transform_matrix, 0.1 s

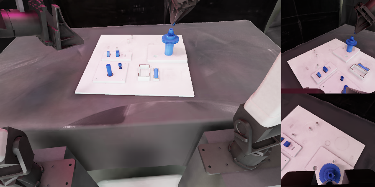R 392 -160 155, 56 26 -78, 44 -90 2, 10. L 330 157 156, 59 -75 -29, -78 -62 2, 73. Camera -137 -2 393, 68 -5 -73, -10 -99 -3
right matrix: 0.698 0.443 0.563 0.392 0.359 -0.897 0.260 -0.160 0.620 0.020 -0.784 0.155; gripper: 0.010
left matrix: 0.192 -0.781 0.594 0.330 -0.213 -0.624 -0.752 0.157 0.958 0.018 -0.286 0.156; gripper: 0.073

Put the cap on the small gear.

right matrix: 0.685 0.461 0.564 0.393 0.368 -0.887 0.278 -0.159 0.629 0.017 -0.778 0.157; gripper: 0.000
left matrix: 0.190 -0.782 0.594 0.330 -0.213 -0.623 -0.752 0.157 0.958 0.017 -0.285 0.156; gripper: 0.074
